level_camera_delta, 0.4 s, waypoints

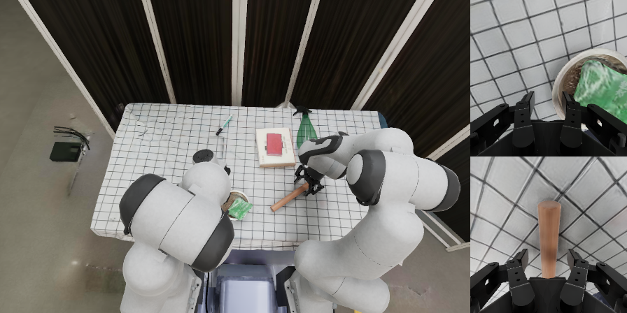R 313 1117 473, -32 92 -23, 56 -1 -83, 58. L -58 1091 406, 11 99 -9, 93 -13 -35, 41. Camera 1150, 1 87 49, 100 -1 0

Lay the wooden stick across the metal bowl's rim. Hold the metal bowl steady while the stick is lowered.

R505507502501501498499 L514499507504500493499
